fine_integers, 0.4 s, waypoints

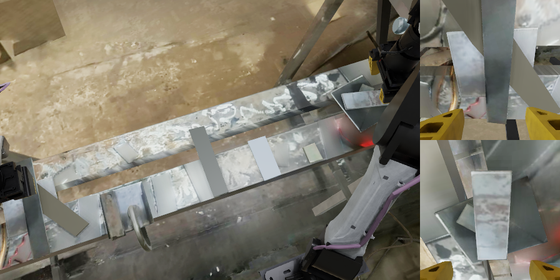R 305 -530 84, 1 2 -100, -97 24 -1, 60. L 341 280 98, -1 3 -100, -3 -100 -3, 50. Camera 39 -17 804, 36 -14 -92, -36 -93 0
30504,-53044,8389,-19256,24565,95,5986,34057,27982,9812,-31068,410,110,4984

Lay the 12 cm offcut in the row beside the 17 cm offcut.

30477,-53209,6496,-19101,24924,146,6030,33777,27692,8524,-31331,763,143,5024
